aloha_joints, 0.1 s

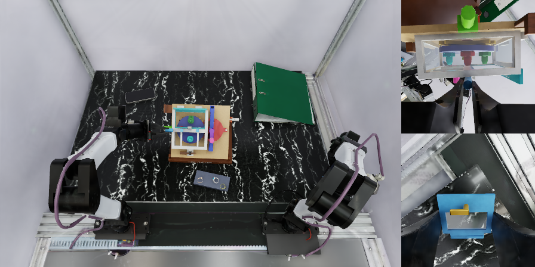R joints -38 79 44 -54 31 87, 132 -478 66, -29 -43 -86, -82 57 0, 66. L joints -1 83 45 -15 46 -90, 316 155 163, 41 -73 -54, 80 0 61, 12. Camera -178 10 968, 51 1 -86, 0 -100 -1
[-0.015, 1.443, 0.786, -0.266, 0.809, -1.577, 0.14, -0.655, 1.373, 0.771, -0.943, 0.543, 1.511, 0.76]

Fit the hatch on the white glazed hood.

[-0.002, 1.449, 0.813, -0.312, 0.808, -1.536, 0.00, -0.653, 1.374, 0.792, -0.962, 0.531, 1.511, 0.28]
